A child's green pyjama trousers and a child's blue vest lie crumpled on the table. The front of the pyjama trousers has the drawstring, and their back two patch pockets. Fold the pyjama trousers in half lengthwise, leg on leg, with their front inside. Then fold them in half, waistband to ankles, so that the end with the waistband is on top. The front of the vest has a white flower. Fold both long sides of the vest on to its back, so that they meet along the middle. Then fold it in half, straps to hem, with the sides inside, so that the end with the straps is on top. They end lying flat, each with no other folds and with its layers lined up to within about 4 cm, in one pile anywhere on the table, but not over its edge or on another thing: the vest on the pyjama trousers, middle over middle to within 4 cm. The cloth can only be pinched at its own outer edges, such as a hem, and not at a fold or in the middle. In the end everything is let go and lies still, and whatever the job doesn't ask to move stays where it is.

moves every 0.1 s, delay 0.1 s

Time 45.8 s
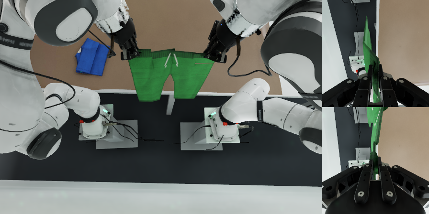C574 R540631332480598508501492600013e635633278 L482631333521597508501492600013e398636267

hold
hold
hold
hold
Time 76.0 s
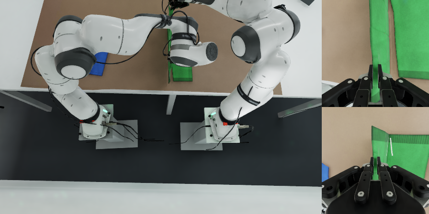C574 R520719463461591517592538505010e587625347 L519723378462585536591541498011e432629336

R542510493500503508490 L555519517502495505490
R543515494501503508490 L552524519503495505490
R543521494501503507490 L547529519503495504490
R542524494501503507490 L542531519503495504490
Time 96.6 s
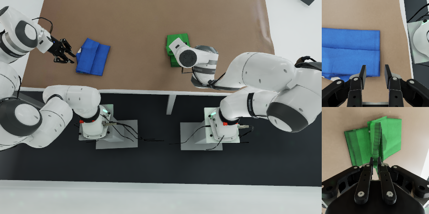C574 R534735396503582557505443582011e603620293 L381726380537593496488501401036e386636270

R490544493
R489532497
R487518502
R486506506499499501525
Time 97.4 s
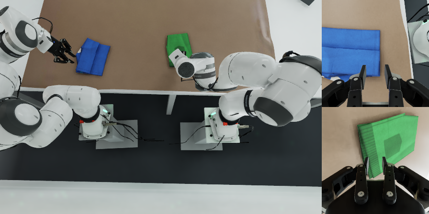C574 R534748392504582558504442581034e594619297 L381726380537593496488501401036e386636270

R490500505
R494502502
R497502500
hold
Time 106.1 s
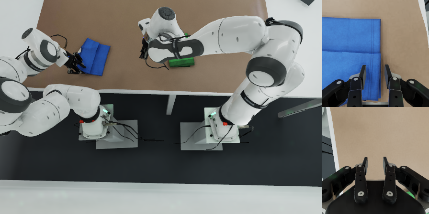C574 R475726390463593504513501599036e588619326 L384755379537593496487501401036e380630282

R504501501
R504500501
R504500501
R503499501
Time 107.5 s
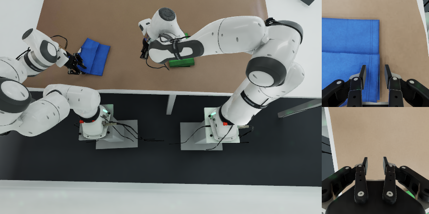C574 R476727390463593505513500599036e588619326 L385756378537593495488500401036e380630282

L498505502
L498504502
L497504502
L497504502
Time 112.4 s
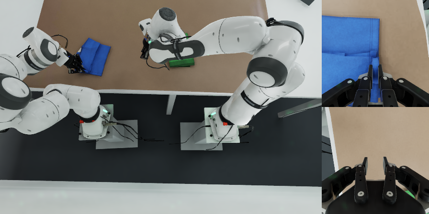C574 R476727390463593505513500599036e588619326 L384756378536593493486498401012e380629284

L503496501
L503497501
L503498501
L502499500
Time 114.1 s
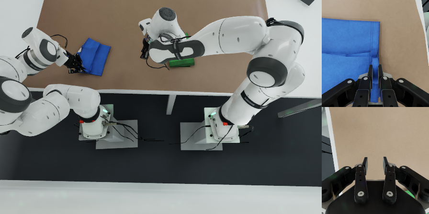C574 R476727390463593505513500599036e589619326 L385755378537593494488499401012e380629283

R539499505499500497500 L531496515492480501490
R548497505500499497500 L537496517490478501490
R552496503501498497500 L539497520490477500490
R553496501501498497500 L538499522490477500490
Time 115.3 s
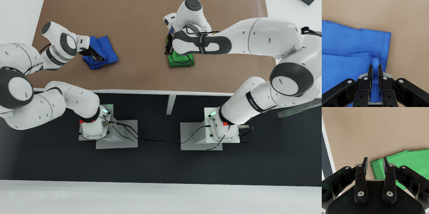C574 R512725396475597503515501599036e607617317 L413750397545589510560479423012e379626293

R548498499500497498500 L524511539496476503490
R548498500500497498500 L524511541496476504490
R547498500501497498500 L525511542497476504490
R547498500501497498500 L526511544497477505490
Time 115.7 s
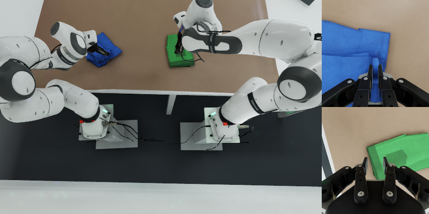C574 R526725397479598502516501599036e613617312 L420750407541589521579477443012e381623301

R533499497 L527512544497477505490
R520499495500497501500 L529513545497476506490
R508500494500497502500 L532514545498476507490
R503501495501497502500 L536515544498476507490
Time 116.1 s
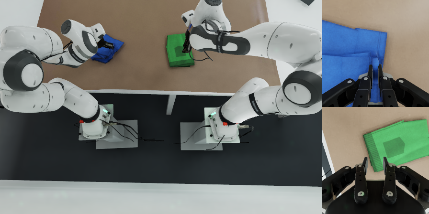C574 R536724398481598503516501599036e617618308 L426749418533589531592477468012e388621311

R502502495501497502500 L540516542498478508490
R502502496501497502500 L540517541498479508490
R502501497501497502500 L541517538497482508490
R501499498 L544517536497485508490
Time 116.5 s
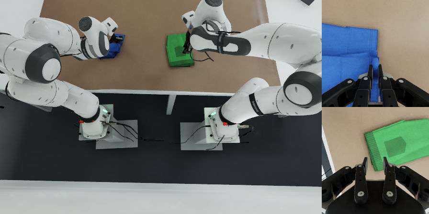C574 R536724397481598502515501599036e617618308 L435749426521590537598482489012e399620320

L551516532498490507490e521509552
R498499500 L558515529497493506490e512510555
R498500500 L564515523497496506490e505511555
R497501500 L568514520497498505490e502512555
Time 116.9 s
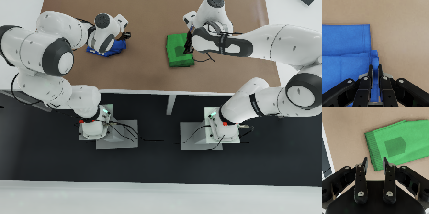C574 R537724397480598503513500599036e619619307 L445750433507591540599491504012e407621327

R498501500 L570513515497501504490
R498501500 L567513509496502503490
R498500500 L564514502496505503490
R498500500 L563514496496507503490
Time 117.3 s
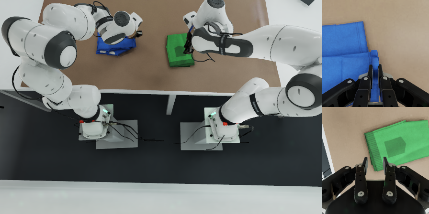C574 R537724397480598503513499599036e619619306 L460750436501592540600496507012e408622335

R498500500 L560514491497509502490
R498500500 L554514489497510502490
R498500500 L547513490497510502490
R498501501 L536513493497508501490
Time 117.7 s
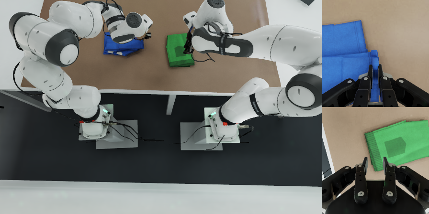C574 R537724397479598503513500599036e619619306 L473750433501592539600498501012e410623339

L532513494497508501490
L530513495498508501490
L530513494498508501490
L530513494497507501490
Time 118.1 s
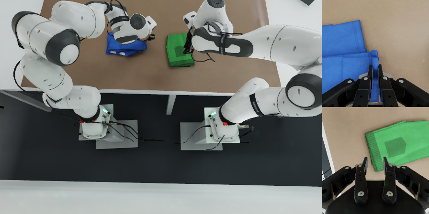C574 R537724397479598503513500599036e619619306 L478750432502592539600499497012e411624340

L529512494497507501490
L528512494497507501490
L528512494497507501490
L527513494497507501490
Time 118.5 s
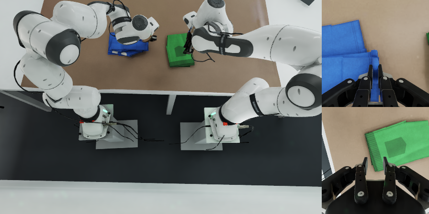C574 R537724397479598503513500599036e619619306 L480750430503592539600499494012e411624340

L525513496497507501490
L522513497497506501490
L520513498497506501490
L519512499498505501490
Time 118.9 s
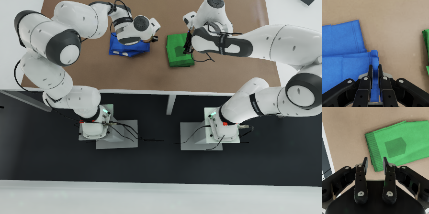C574 R536724397479598503513500599036e619619307 L483750429504592539600499493012e411624340

L519512499498505501490
L519512499498505501490
L517513498497504501490
L511513498497502500490
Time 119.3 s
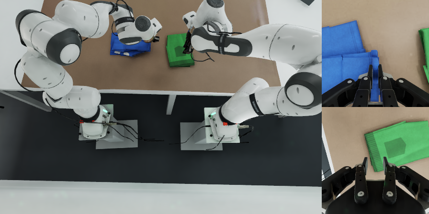C574 R536724397479598503513500599036e618619307 L485750430504592539599500490012e412625342

L506511498
L501507499
L498502500
L497498500
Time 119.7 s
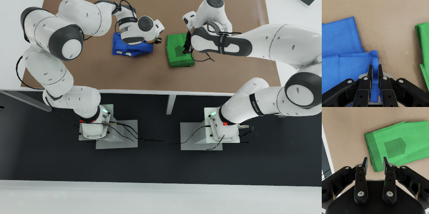C574 R536724397479598503513500599036e618619307 L488754429505593536599500488012e412626346

L496496500
L496496500
L496496500
L497496499
L497496499
L498496499
L498496499
L498497498
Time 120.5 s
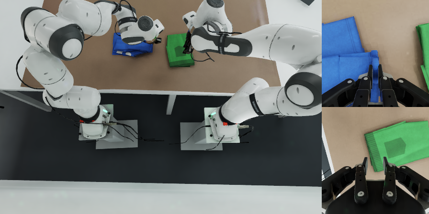C574 R536724397479598503513500599036e618619307 L488754429505593536599500488012e412626346

L498499498
L497500497
L498502497
L498502497
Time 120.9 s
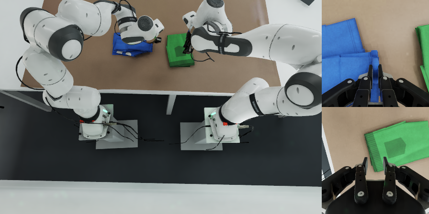C574 R536724397479598503513500599036e618619307 L488753430504593537599500488012e412626346

L499501498
hold
hold
hold
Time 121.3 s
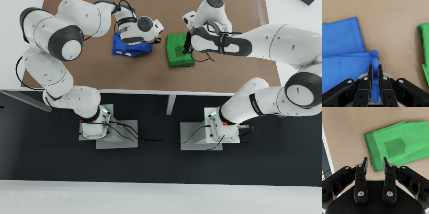C574 R536724397479598503513500599036e618619307 L487753429504593537599500489012e412626345

hold
L501504500
L501507500
L501507500500500500524
L502506500499501500524
L503505501499501500524
L503505501499501500516
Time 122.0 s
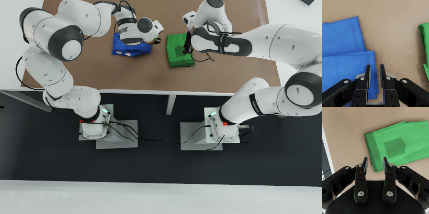C574 R536724397479598503513500599036e618619307 L487754429504593538599500489026e412626345

L503505501
L503505501
L503505501
L503505501
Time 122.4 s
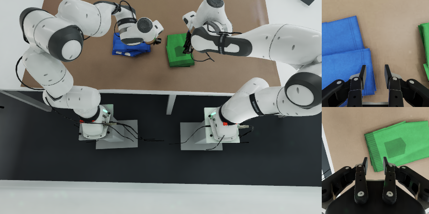C574 R536724397479598503513500599036e618619307 L487754429504593538599500489036e412626345

L503505501
L503504501
L503503502
L503501503
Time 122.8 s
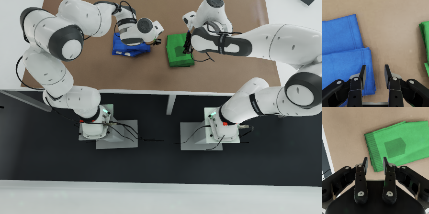C574 R536724397479598503513500599036e618619307 L487755428504593537599501488036e412626346

L503489499
L502478495
L500463487
L496448480
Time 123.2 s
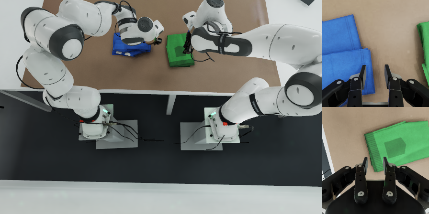C574 R536724397479598503513500599036e618619307 L488754428505593536599499488036e412626345

L483438476501505502500
L467435472501509504500
L453450470500515506500
L445465470499519506500
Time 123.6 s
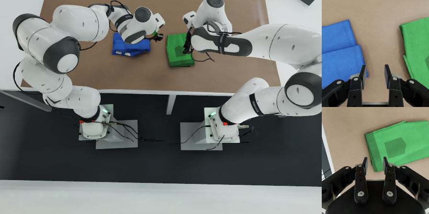C574 R536724397480598503513500599036e618619307 L489739425510594532598496481036e412622332

L444479471498522505500
L446489472496523504500
L449494472495524504500
L452495472494524504500
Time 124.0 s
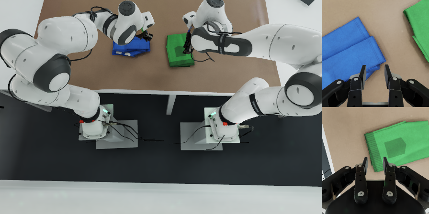C574 R536724397480598503513500599036e618619307 L476733420512596527591500458036e407620317

L454494471494525503500
L456492470494525503500
L457491469495525503500
L459491468495525503500
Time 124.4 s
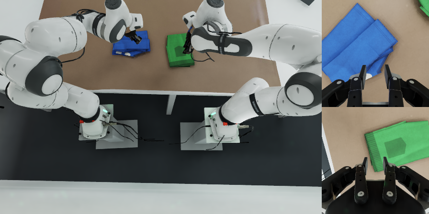C574 R536724397480598503513500599036e618619307 L462733417512598517577502436036e401620312

L460491468495525502500
L461491468495525502500
L461491468496525503500
L461491469497526503500
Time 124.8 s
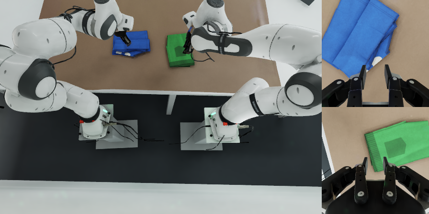C574 R536724397480598503513500599036e618619307 L450732413511599508558501419036e396620308

L460492469498526504500
L459492469498526505500
L471493474499519503500
L474493475499517502500
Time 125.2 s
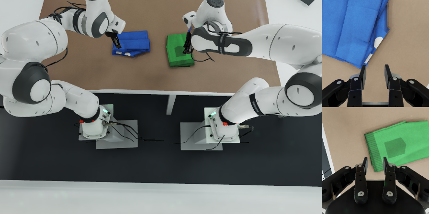C574 R536724397479598503513500599036e619619307 L439731408507600502536500407036e393621304

L476494476499517502500
L476494476499517503500
L482494478500512501500
L485494479501511501500
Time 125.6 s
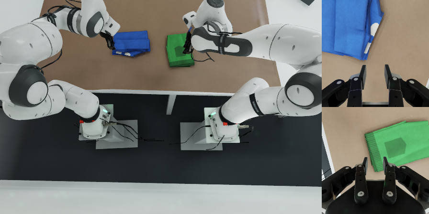C574 R536724397480598503513500599036e619619307 L432731406503600500521499402036e390622301

L487495479501510501500
L487495479501510501500
L488495480500509500500
L488495481500508500500
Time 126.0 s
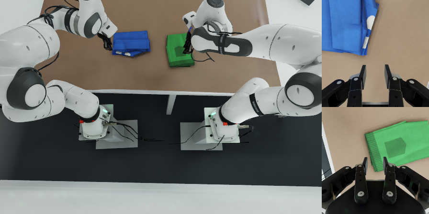C574 R536724397479598503513500599036e619619307 L428730404500600500512500401036e389622299

L488495481500508500500
L489495481501508500500
L491495482501506500500
L494495483501505499500
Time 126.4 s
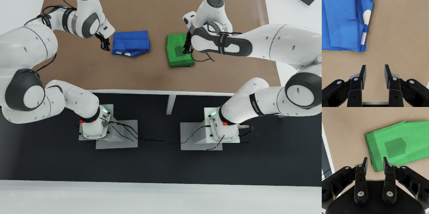C574 R536724397479598503513500599036e619619307 L425730403499600499506499400036e388623298

L496496483501503499500
L497496484
L497496484
L498496485
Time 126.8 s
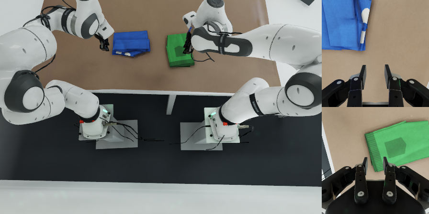C574 R536724397479598503513500599036e619619307 L424730403498600499504499400036e387623296

L498495487
L499494492
L500494496
L501495499
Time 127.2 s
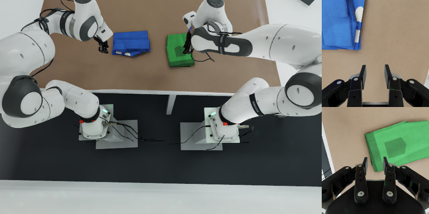C574 R536724397479598503513500599036e619619307 L424730399499600499503499400036e386624293

L501498501
L501500502
L501501502
L501502502
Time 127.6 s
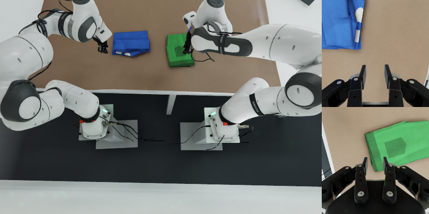C574 R536724397479598503513500599036e619619307 L424729399500600501502501400036e385625291

L501502502
L501502502
L501502502
L501502502
L501501502
L501501502
L510507511499501503500
L519512521499502506500
L527517530499502509500
L532520537499502511500
L533522540499501513500
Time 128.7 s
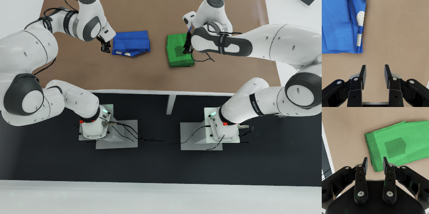C574 R536724397479598503513500599036e619619307 L428731402496600500500500400036e389623297

L533522541500501513500
L530525539501501512500
L526527536501501511500
L518521527501500508500
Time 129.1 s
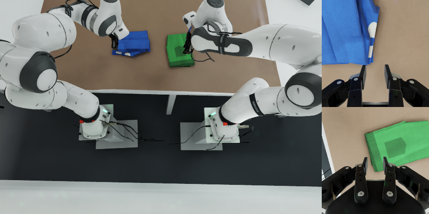C574 R536724397479598503513500599036e619619307 L436738411485599499497498400036e398620315

L511521520502500505500
L505519514502499503500
L501517510503499502500
L500514508503499502500
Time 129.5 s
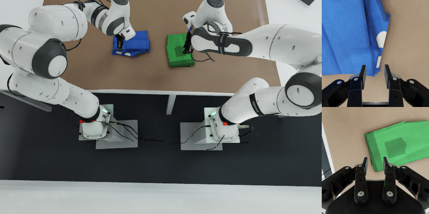C574 R536724397479598503513500599036e619619307 L440746415480598498496497400036e403620326

L499511508503499502500
L499510507503499501500
L498509506503498501500
L498510506503498501500
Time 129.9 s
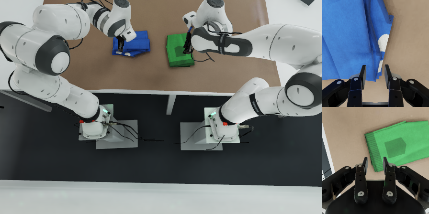C574 R536724397479598503513500599036e619619307 L440750415480598497496496400036e404621329

L497510506503498501500
L496511505504499501500
L495509505504499501500
L495506504503499501500
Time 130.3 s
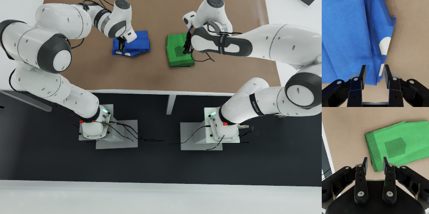C574 R536724397479598503513500599036e619619307 L440752416480598498496497400036e405621330

L495503504503498501500
L496501505503498501500
L496501505503498501500
L496501505503498501500
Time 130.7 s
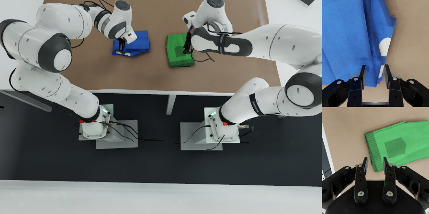C574 R536724397479598503513500599036e619619307 L440753416480598498496497400036e405621331

L496501504
L498501502
hold
hold
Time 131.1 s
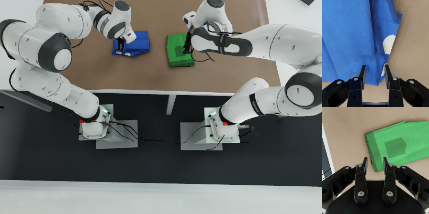C574 R536724397479598503513500599036e619619307 L439753417479598500498499400036e405621331

hold
hold
hold
hold
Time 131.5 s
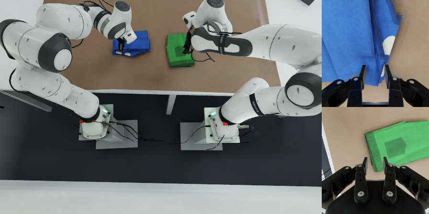C574 R536724397479598503513500599036e619619307 L439753417479598500498499400036e405621331

hold
L500500500500500500464
L500500500500501500464
L500500500500501500464
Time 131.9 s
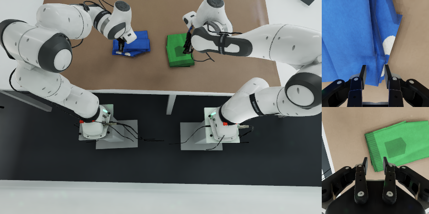C574 R536724397479598503513500599036e619619307 L439753417479598500498499400028e405621331

L500500500500500500479
L500500500500500500488
L500500500500500500488
L500500500500500500488
